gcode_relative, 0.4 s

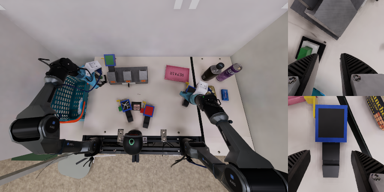R 284 -320 60, 32 -14 -94, -42 -91 -1, 69. L 391 267 90, 17 -24 -96, -80 -60 0, 34. Camera 111 -27 698, 28 1 -96, 1 -100 -1

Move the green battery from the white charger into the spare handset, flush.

T1 G91 G1 X0.3 Y-0.3 Z0.2 A0.0 B-0.1 C-0.1 S67.7
T2 G91 G1 X18.7 Y16.8 Z2.1 A0.6 B-3.9 C-8.3 S33.9
